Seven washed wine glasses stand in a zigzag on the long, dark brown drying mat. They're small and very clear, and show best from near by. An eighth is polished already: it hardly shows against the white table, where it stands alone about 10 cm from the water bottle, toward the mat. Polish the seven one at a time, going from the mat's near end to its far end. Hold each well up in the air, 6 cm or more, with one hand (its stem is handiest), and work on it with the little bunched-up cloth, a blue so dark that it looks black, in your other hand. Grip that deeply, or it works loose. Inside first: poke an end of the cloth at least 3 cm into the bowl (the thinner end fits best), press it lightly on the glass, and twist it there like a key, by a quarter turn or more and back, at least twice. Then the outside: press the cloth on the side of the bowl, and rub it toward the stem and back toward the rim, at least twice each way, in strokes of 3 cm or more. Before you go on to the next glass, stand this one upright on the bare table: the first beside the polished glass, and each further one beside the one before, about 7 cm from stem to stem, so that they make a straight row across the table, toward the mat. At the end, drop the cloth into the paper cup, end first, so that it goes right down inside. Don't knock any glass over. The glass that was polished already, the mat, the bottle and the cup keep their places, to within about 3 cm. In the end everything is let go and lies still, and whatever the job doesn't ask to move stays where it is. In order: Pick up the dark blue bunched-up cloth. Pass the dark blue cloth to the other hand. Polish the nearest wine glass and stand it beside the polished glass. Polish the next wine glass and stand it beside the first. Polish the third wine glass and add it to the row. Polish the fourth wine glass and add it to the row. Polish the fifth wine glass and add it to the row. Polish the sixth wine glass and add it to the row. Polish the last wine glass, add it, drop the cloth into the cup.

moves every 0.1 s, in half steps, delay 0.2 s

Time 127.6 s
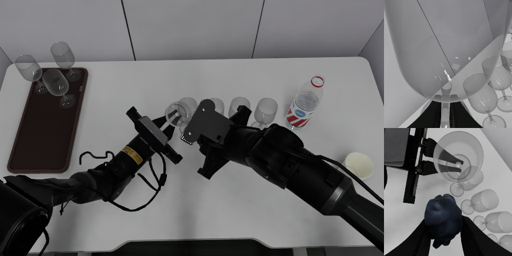C562 R504645325460577551555475580027 L490668350562510578568543440007

R494486504504500506490
R495486503504500506490
R495488503
R497490503
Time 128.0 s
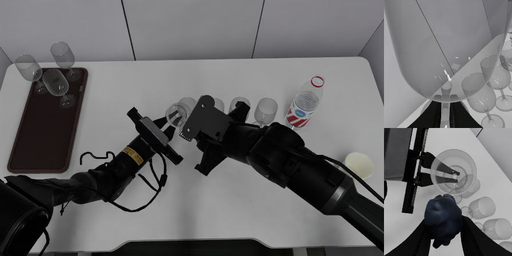C562 R503644326459575552555475580027 L490668350562510578568542440007

R497490503
R497490501
R497492501
R497494501
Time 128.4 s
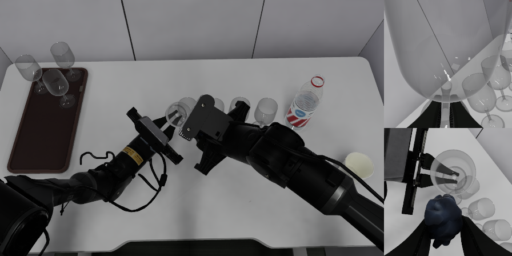C562 R503644326459575552555475580027 L490668350562510578568542440007

R497494501
R500494500
R500494500
R500496500
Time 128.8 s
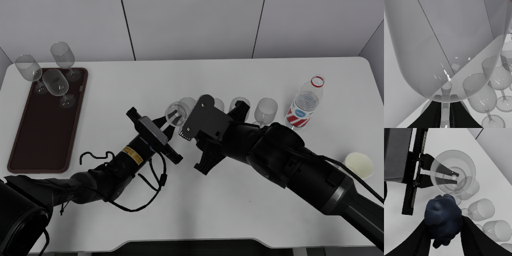C562 R503643326458574552555475579027 L490668350562509578568542441007

R497496501
hold
hold
hold
R500498500
R503500499
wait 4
R501510503
R504522508
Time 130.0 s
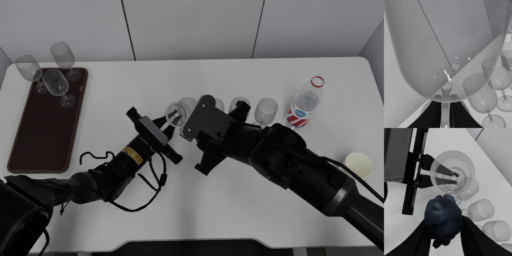C562 R503643326458574553555475579027 L490668350562509578568543441007

R501538515
R501554521
R500564525 L505498497
R497570528496500494490 L506496496
